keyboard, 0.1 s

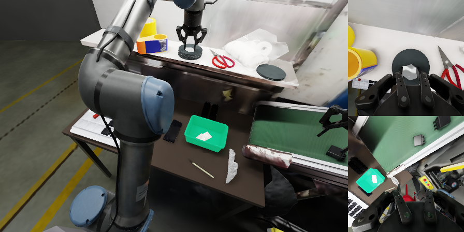R 494 375 235, 0 100 0, 50 0 -86, 60. L 88 318 732, 4 98 21, 99 0 -17, 41. Camera 778, 2 75 66, 100 -3 0

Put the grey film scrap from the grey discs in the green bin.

L> r6 x41
